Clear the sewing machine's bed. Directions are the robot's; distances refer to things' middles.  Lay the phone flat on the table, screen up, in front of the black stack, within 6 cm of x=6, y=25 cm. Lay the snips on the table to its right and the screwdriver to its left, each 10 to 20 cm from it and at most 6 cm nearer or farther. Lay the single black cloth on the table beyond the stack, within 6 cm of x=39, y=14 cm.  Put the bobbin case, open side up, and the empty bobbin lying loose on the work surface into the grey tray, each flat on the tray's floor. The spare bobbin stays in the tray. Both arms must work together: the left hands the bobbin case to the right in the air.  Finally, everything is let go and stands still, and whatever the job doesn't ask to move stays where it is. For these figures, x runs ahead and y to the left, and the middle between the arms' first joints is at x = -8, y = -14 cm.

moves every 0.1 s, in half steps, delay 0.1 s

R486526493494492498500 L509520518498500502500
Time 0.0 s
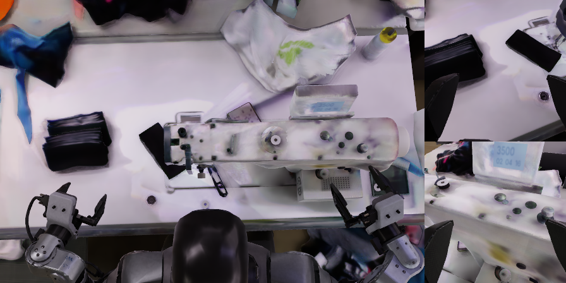C581 R568705263460528588592506539082e571720197 L430729258527559576595496468082e434727197

R471554487488486497500 L516542539496502504500
R447594475478474493500 L531572566492502506500
R431616471474466491500 L538592584488502509500
R414626468471460489500 L540590580488508509460
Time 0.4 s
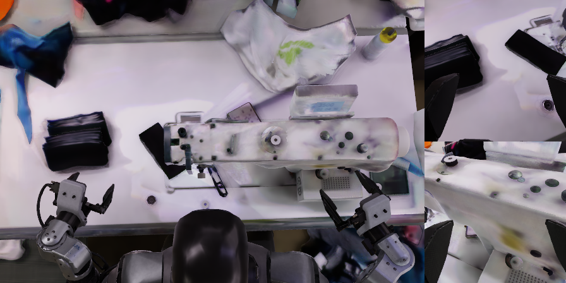C581 R563716260454535581588510546082e567721193 L433737266528561574595496468082e435730201

R401622469471456489500e472486459 L535580566490512507460
R381610472483446487460e480484467 L539576566492532508468e488498535
R371598475497438488460 L544574574494550508488e477488551
R355582481509434488463 L556578581494566506500
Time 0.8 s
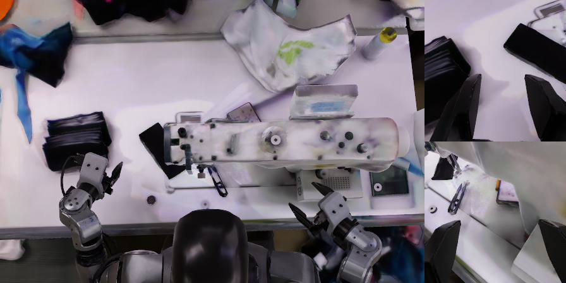C581 R547737254438551560574514566059e561721186 L439751278533567566590498457038e435733210

R349574480509434488482 L562580583496570502500
R345568478506434490493 L549570565496560504500
R343566476506434490500 L536562544494546506500
R347566472504436490500 L519536519496526504500
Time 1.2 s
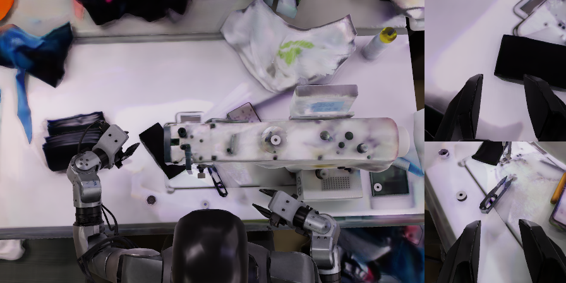C581 R522751252423554535545506589032e560726191 L449763292554569549569498427037e433731224

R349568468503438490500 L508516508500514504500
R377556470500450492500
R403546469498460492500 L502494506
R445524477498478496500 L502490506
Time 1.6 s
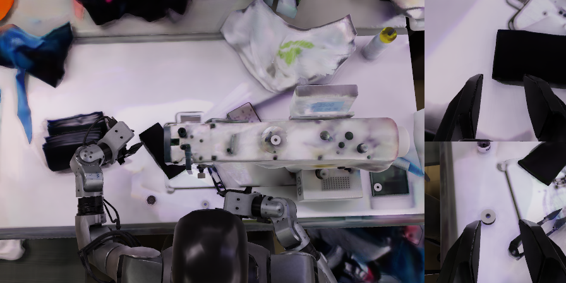C581 R498763249420559508511501599032e559734205 L450768293557571542563497422037e433731228

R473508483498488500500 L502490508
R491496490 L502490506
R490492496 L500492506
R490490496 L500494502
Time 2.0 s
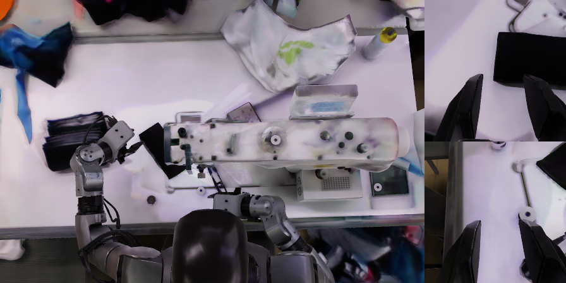C581 R496765248420560505507502600032e558735208 L450767294557570543562498422037e433730228

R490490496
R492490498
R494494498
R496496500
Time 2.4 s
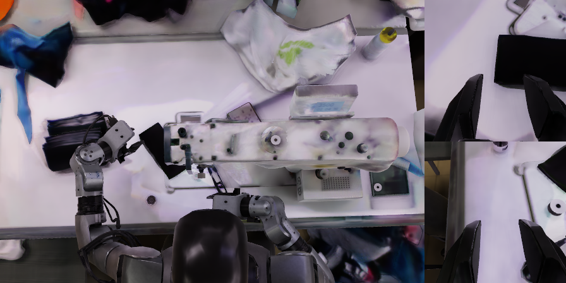C581 R495764248420560504506501600032e558735208 L451766294557570543562498421037e433730228

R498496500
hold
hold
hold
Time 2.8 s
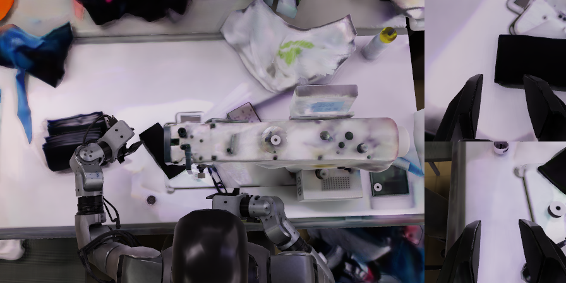C581 R495764247420559504505501600032e558735208 L450766294557570543562498421037e434730229

hold
L503518510498502500500
L507534520500506500500
L507540518
L508538506
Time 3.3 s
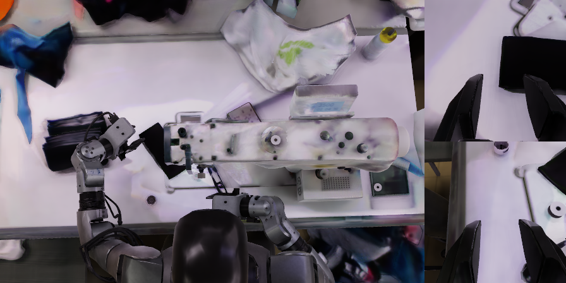C581 R495764247419559504505501600032e558735208 L451769296558570543561498421037e435731231

L508532504
L510528506
L506518504
L504510502
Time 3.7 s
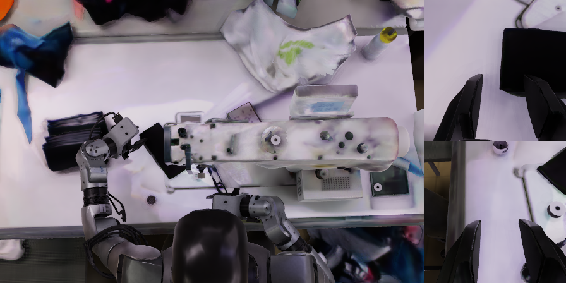C581 R495764248420559504506501600032e558735208 L452774297558570542560498420037e437732233

L504506500498500500463
L504504500498500500463
L504504500498500500478
L504504498498500500492
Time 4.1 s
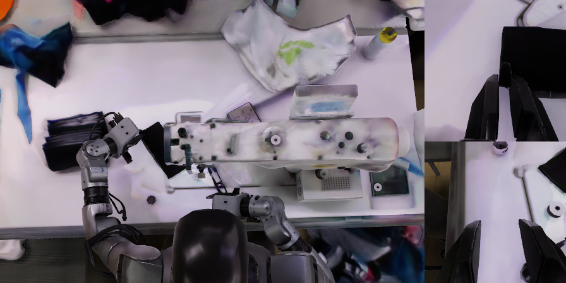C581 R495764248420559504506501600032e558735208 L452774297558570542560498420009e437732233

L502504500500500500492
L502502500500500500492
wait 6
L491490514500498500492
L481476529500494500492
L476476537500482498492
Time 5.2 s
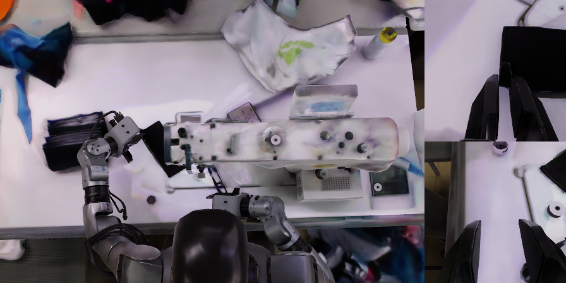C581 R495764248420559504506501600032e558735208 L452774299558570542560498420009e437732234

L474480537502472498492
L472484543504458498492
L469480553506448498492
L465478550508444498492
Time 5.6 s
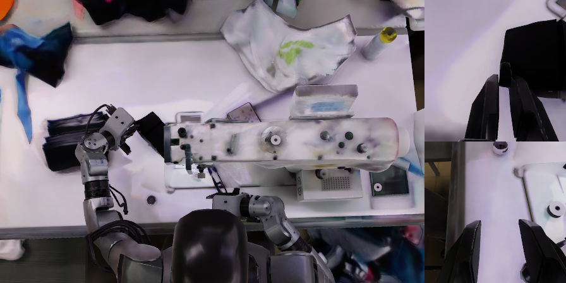C581 R495764248420559504506501600032e558735208 L448773305549571551574498433009e438731237

L458480542508442500492
L454480532508444500492
L451482524508446498492
L445480521508446498492
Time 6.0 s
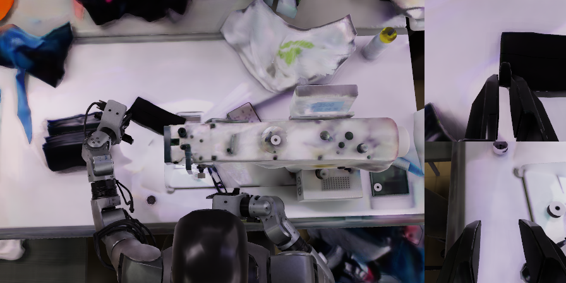C581 R495764248420559504506501600032e558735208 L440771312525569568594500465009e442734238

L447482519508446498492
L445480519508446498492
L447478521508446500492
L447478521508446500492
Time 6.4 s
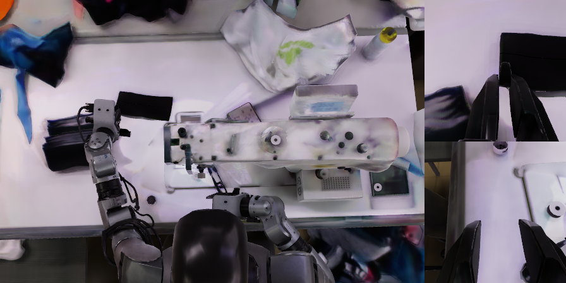C581 R495764248420559504506501600032e558735208 L432770314502567574600500497009e447735239

L447482519508446500492
L443484515506446500492
L445488513506448500492
L449488513506452502492
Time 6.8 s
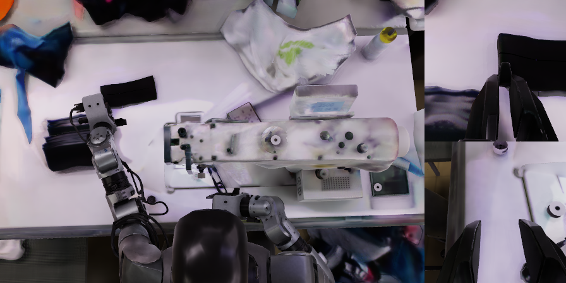C581 R495764248420559504506501600032e558735208 L423768317478565573596499530009e452735244

L453490514506456502492
L459496516504474502492
L465506516504488502492
L479506511502498502527
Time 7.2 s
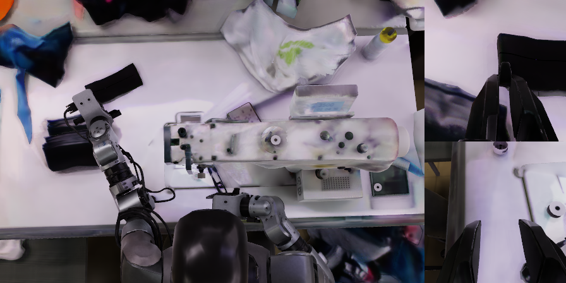C581 R495764248420559504506501600032e558735208 L416770318464565567588499547009e454733248

L491496512504500502527
L497486512506502504520
L497482512506502504500
L495482512506502504500
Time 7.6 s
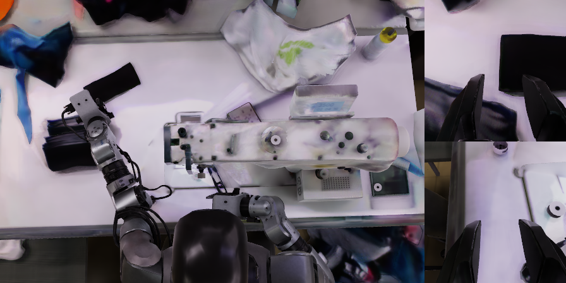C581 R495764248420559504506501600032e558735208 L416771318464565567588499548034e453732249

L497484510
L497486510
L500490506
L500492504
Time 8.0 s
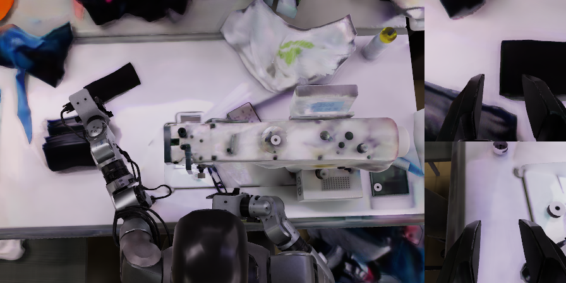C581 R495764248420559504506501600032e558735208 L415770319463563568588500548034e452731249

L500496502
hold
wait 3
L502490498496514500500
L504480494494528500500
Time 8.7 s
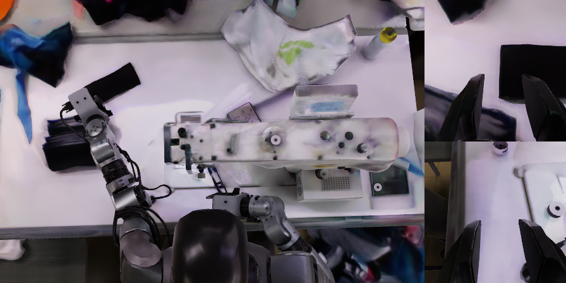C581 R495764248420559504506501600032e558735208 L415769320464563569589500547034e452731249

L504466490492540502500
L509466488490548501500
L515472485490550501500
L511478479490550501500
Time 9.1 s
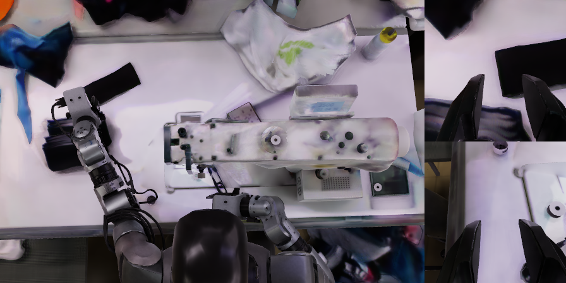C581 R495764248420559504506501600032e558735208 L415763318480566573597503524034e445730246

L520492459488556499500
L517498443488562499500
L522506429488570497500
L522504427490574497500
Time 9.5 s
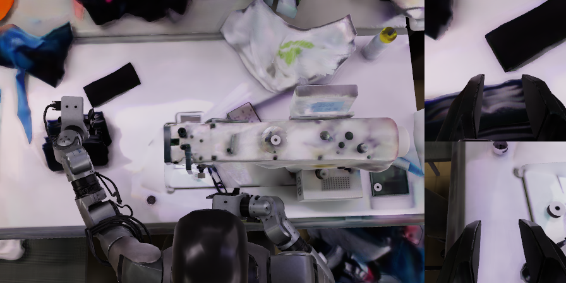C581 R495764248420559504506501600032e558735208 L416762310503572569599506490034e436727239

L526504423490576497500
L524506421490574497500
L524504429490566499511
L525502435492560502510
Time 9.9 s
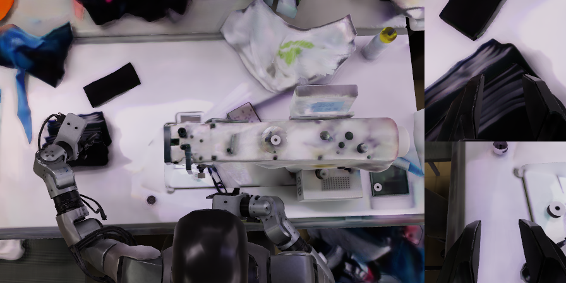C581 R495764248420559504506501600032e558735208 L420763296531577555585503447037e429724231

L536504430491554514506
L542504422491554524500
L562500423492558534500
L572498424490560536500
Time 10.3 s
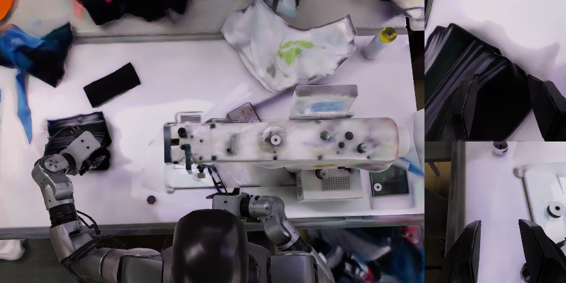C581 R495764248420559504506501600032e558735208 L428765281539586533556506418045e425721222

L578500424490560540500
L578502422490558540500
L576502422490558540500e483460481
L574502424490560542500e484460503
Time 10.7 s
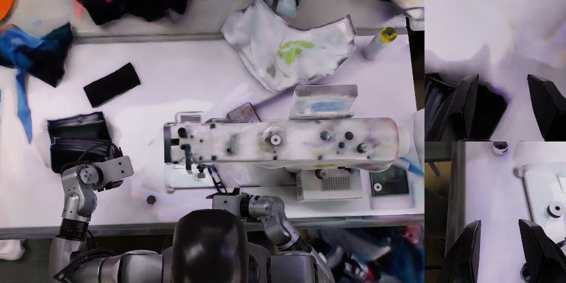C581 R495764248420559504506501600032e558735208 L441766268529595515524508403045e424718216

L574506422490558540500
L574508422490556540500
L558508431490544532500
L541510440491532526500
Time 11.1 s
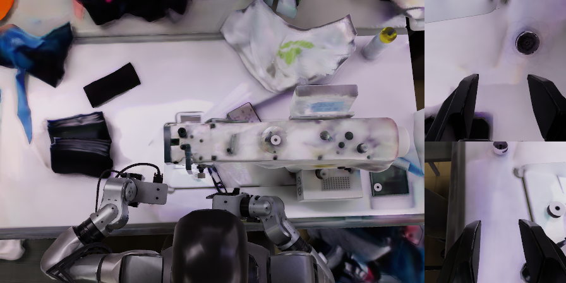C581 R495764248419559504506501600032e558735208 L456765256507600503480505402045e422714221

L516512457491514516500
L503506478496506508500e503500514
L495504490e498492506
L496502496
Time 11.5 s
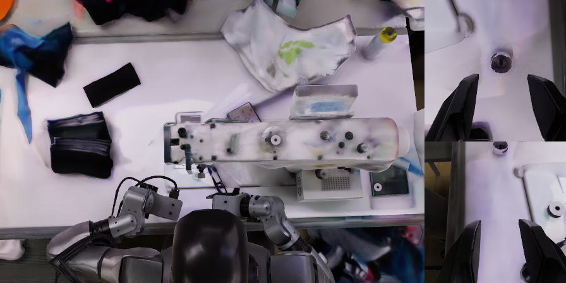C581 R495764248419559504506501600032e558735208 L458766251500600500472500404045e423716225

L500504494
L498502496
hold
hold
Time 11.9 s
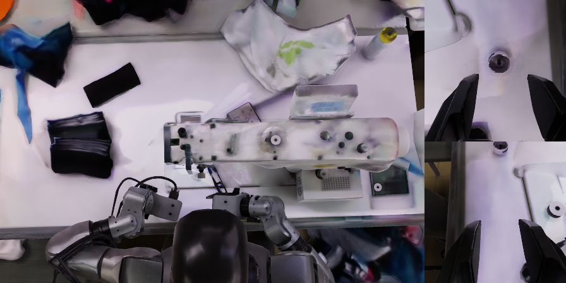C581 R495764248419559504506501600032e558735208 L458767250500600499472499404045e423715226

hold
hold
hold
L504516502
L508532504
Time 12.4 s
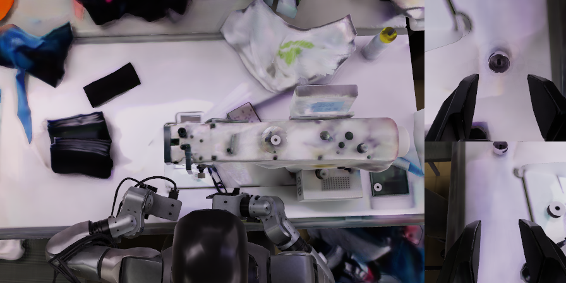C581 R495764248419559504506501600032e558735208 L459767250501600499473499404045e424716226

L504538504
L498532506
L498518504
L500508504
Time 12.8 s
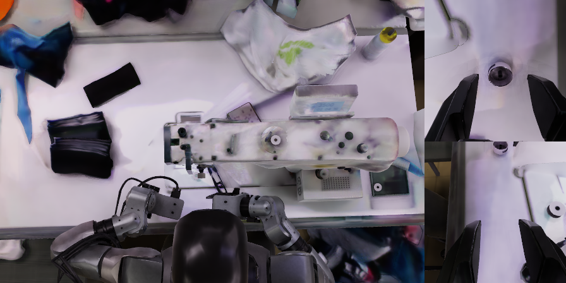C581 R495764248419559504506501600032e558735208 L459772250501600498474498403045e425719226

L500502504502500502467
L500502504502500502467
L500500504502500502480
Le498494506
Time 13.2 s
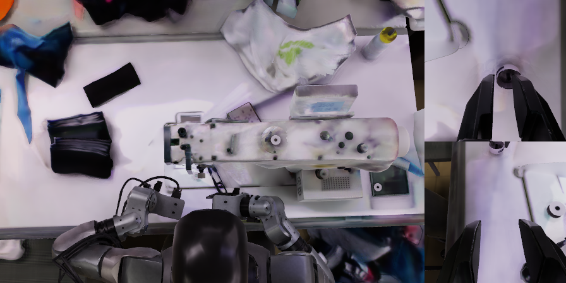C581 R495764248419559504506501600032e558735208 L460773251500600499473499404014e425719226

hold
hold
L502502494
hold
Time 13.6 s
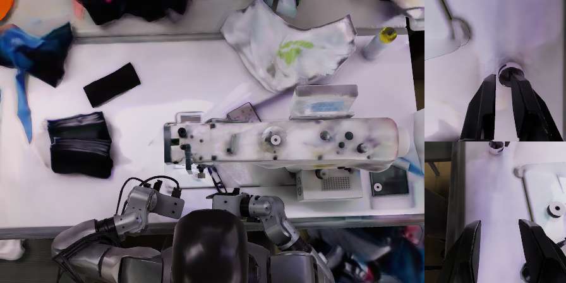C581 R495764248419559504506501600032e558735208 L459773251499600499473499404013e425719227

hold
hold
hold
hold
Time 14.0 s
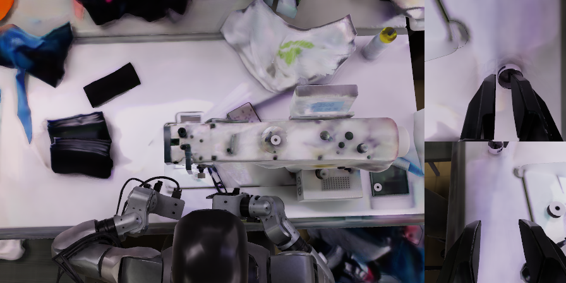C581 R495764248419559504506501600032e558735208 L459773251500600499473499404013e425719226

hold
L498488502500500500532
L498478500500500500532
L496476494500500498519
L495482488
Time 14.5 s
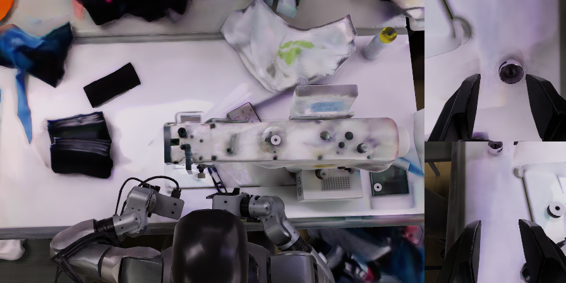C581 R495764248419559504506501600032e558735208 L459771251500600499473499404044e424717226

L495490490
L500496498
hold
hold
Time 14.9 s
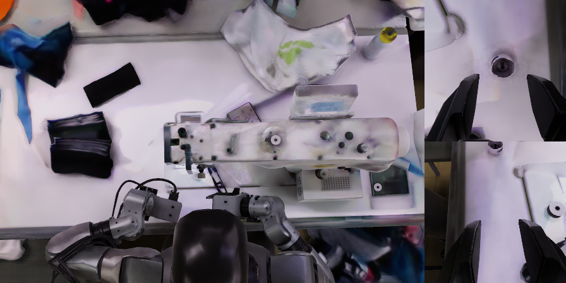C581 R495764248419559504506501600032e558735208 L458769249500600499473499404044e423716225

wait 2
L500512498
L500526498
L498530498
L498528500
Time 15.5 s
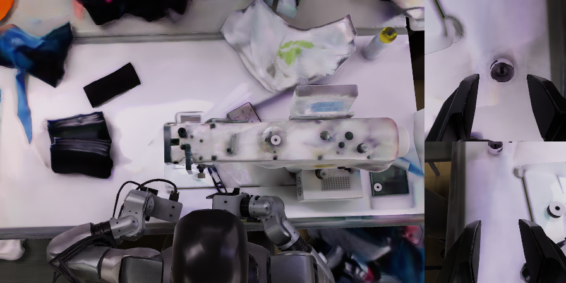C581 R495764248419559504506501600032e558735208 L459772249501600498474498403044e424717225

L496516502
L498508502
L498502502502500502468
L498502502502500502468
